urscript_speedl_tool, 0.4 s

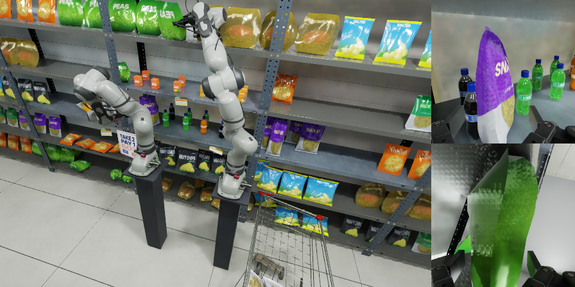R -236 156 1605, -84 20 50, -43 31 -85, 81. L -622 847 1675, 73 14 67, 68 0 -73, 83. Camera 1415, 4 56 83, 100 -6 0

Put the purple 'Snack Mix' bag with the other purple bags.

speedl(in_tool([0.004, 0.002, -0.020, 0.01, 0.00, 0.00]), a=5) # right
rq_move(24) # right
speedl(in_tool([-0.017, -0.001, 0.011, 0.01, 0.01, -0.01]), a=5) # left
rq_move(31) # left
